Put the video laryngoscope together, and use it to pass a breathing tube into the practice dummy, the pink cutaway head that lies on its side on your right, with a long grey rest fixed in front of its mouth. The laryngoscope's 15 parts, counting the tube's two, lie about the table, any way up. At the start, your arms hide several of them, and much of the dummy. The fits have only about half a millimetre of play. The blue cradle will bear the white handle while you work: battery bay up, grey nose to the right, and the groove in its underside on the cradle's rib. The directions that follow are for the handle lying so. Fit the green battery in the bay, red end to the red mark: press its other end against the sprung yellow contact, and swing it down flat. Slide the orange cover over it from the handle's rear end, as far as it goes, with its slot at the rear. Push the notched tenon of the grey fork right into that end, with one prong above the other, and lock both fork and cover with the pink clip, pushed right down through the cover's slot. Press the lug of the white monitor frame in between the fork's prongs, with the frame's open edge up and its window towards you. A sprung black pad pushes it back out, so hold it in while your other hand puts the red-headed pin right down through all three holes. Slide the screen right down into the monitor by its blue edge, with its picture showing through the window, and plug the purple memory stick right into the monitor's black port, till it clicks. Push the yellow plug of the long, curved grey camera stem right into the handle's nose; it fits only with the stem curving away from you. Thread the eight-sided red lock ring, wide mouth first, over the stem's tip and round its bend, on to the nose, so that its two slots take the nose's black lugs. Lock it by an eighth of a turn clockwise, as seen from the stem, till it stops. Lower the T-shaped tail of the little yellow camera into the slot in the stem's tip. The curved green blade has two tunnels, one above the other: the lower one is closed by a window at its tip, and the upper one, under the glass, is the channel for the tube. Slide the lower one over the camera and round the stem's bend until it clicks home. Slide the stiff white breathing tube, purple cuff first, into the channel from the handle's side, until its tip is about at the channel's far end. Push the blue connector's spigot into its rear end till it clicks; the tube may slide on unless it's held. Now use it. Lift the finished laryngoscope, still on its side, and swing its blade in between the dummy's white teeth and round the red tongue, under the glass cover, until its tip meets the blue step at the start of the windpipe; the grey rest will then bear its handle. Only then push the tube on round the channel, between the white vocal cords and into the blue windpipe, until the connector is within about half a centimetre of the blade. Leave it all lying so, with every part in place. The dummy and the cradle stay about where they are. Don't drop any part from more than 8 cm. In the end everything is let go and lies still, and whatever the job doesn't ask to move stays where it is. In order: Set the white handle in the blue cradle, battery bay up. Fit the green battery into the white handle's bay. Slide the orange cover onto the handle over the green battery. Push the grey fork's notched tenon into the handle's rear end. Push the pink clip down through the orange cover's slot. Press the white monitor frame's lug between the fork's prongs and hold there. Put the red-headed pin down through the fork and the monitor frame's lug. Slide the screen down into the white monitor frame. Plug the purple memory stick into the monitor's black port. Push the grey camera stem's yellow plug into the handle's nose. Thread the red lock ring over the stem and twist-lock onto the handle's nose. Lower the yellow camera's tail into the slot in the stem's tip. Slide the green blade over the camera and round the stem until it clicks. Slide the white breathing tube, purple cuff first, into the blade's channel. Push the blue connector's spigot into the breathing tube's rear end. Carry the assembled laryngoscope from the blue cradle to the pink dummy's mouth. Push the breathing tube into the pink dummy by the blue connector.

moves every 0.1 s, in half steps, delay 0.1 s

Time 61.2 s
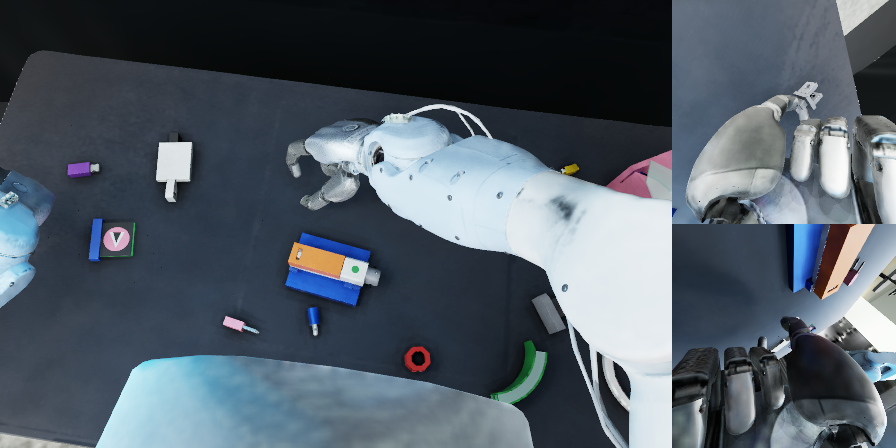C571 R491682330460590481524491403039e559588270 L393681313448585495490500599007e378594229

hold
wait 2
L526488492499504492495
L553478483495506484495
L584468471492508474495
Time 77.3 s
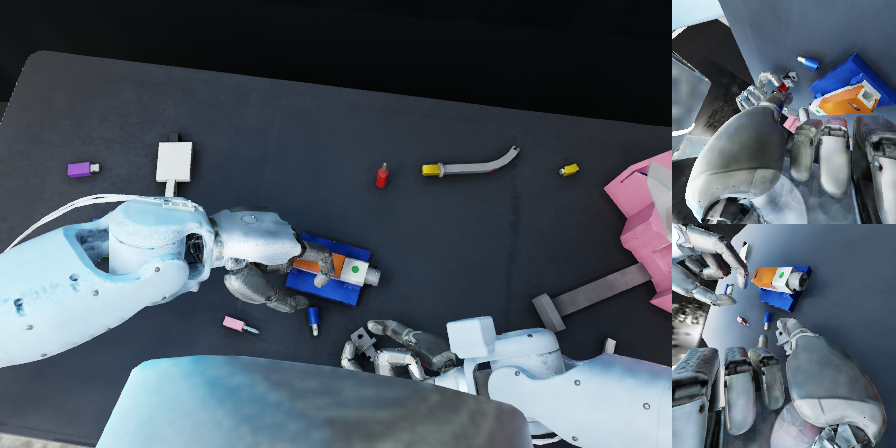C571 R511679274435526571574503567029e611600232 L496671287542581460560508580023e395609247

R558412496e549454415 L554516461533534520515
R565408497e544458398 L549514465530530517508
R566410495 L544512468526526515500
R558420496 L532508477519520512500
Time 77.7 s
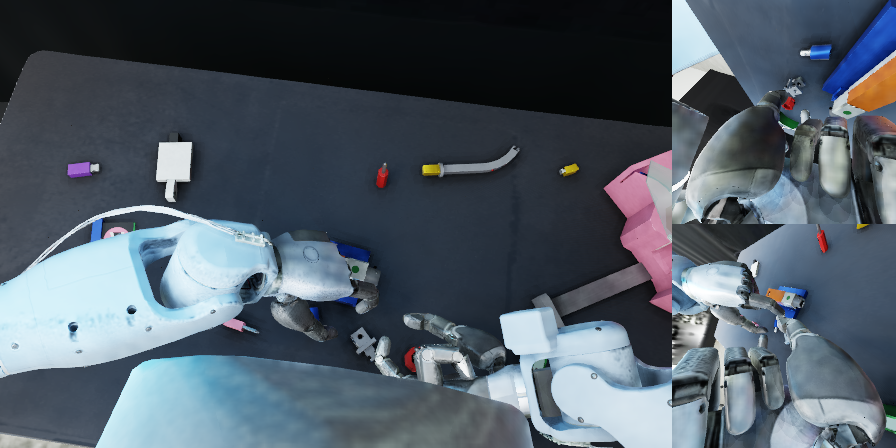C571 R521663273435527571574504567029e619592218 L506675279524593471575502566037e401609253

R551428496 L522506484514514508500
R537446498 L510502493508506503500
R527462498 L504500498
R514482498
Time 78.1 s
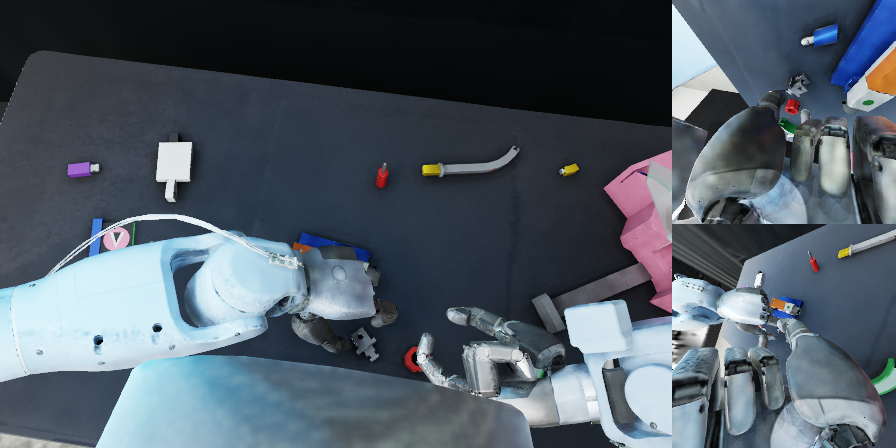C571 R532647272435527571575503567029e622587201 L511676275515596479581500558037e405609257

R503496500
hold
hold
L501512498
L502522497
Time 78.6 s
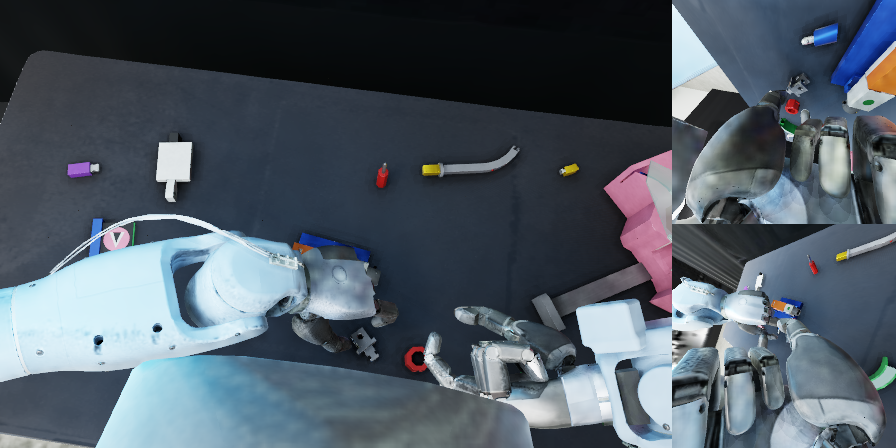C571 R533645272435526572575503566029e623586199 L511676275515596479581500558037e405609257

L504536495
L505544496
L505538494
L504526495
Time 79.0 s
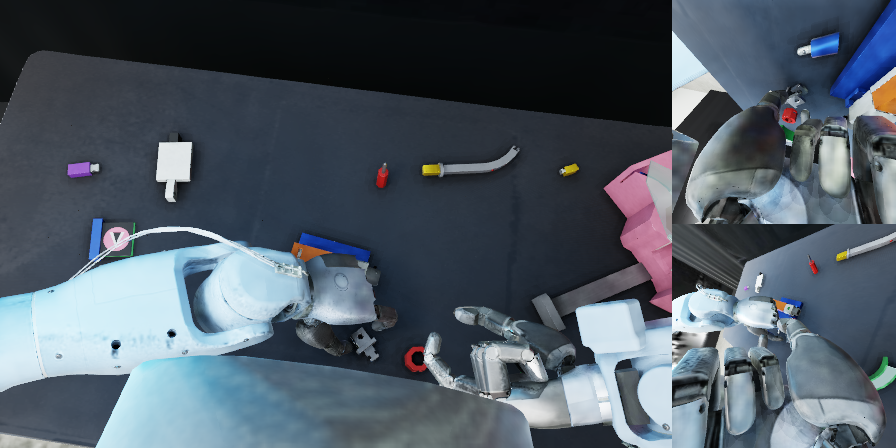C571 R533645272435527571575503566029e623586199 L511684275515597479581500559037e408612256

L502512497499500502483
L501504498499500502483
L500500500500500500493
hold
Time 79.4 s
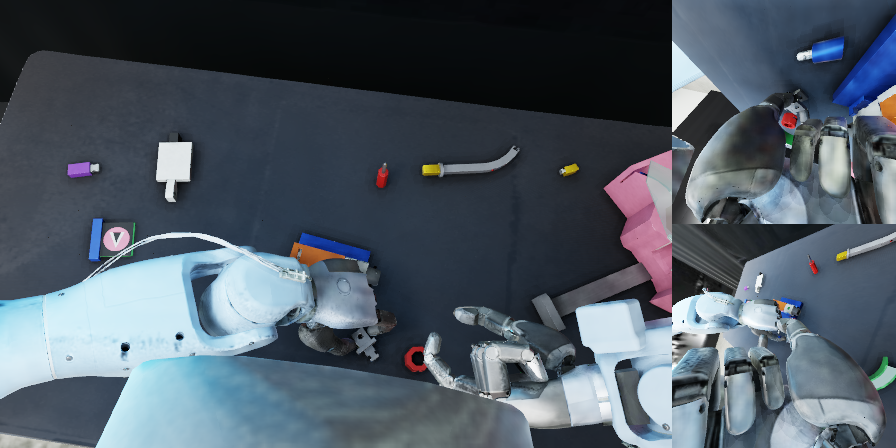C571 R533645272435527571575503566029e623586199 L512687274515597479581501558021e409614256

hold
hold
hold
L500500500500500500479
L500500500500500500479
